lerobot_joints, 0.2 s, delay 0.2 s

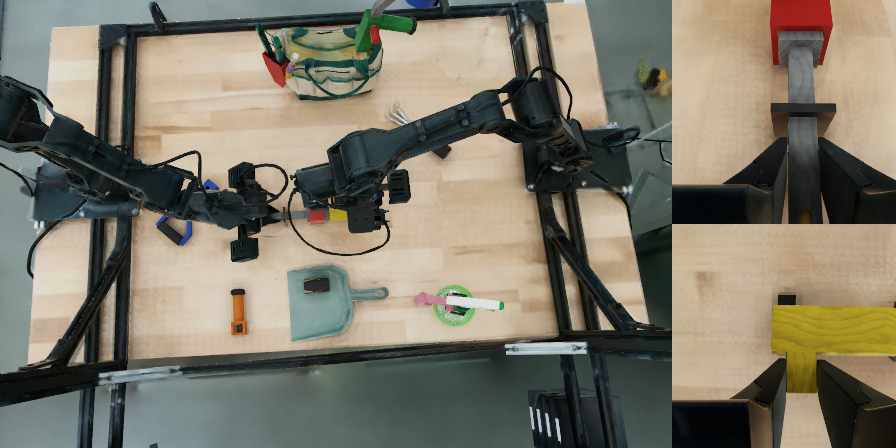R joints 10 126 102 -66 0 -81, -68 -41 59, 0 -1 -100, -2 100 -1, 16. L joints -21 90 25 18 -15 -16, -84 128 28, 1 -71 -71, -100 -1 1, 14. Camera -319 11 986, 22 -1 -98, -6 -100 -1
{"right_j1.pos": 10.0, "right_j2.pos": 126.0, "right_j3.pos": 102.0, "right_j4.pos": -66.4, "right_j5.pos": -0.3, "right_j6.pos": -81.4, "right_grip.pos": 20, "left_j1.pos": -20.8, "left_j2.pos": 89.6, "left_j3.pos": 25.1, "left_j4.pos": 17.6, "left_j5.pos": -15.0, "left_j6.pos": -16.2, "left_grip.pos": 18}

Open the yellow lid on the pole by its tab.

{"right_j1.pos": 14.3, "right_j2.pos": 127.2, "right_j3.pos": 105.9, "right_j4.pos": -69.1, "right_j5.pos": -0.5, "right_j6.pos": -77.2, "right_grip.pos": 19, "left_j1.pos": -20.8, "left_j2.pos": 89.6, "left_j3.pos": 25.1, "left_j4.pos": 17.6, "left_j5.pos": -15.0, "left_j6.pos": -15.9, "left_grip.pos": 0}
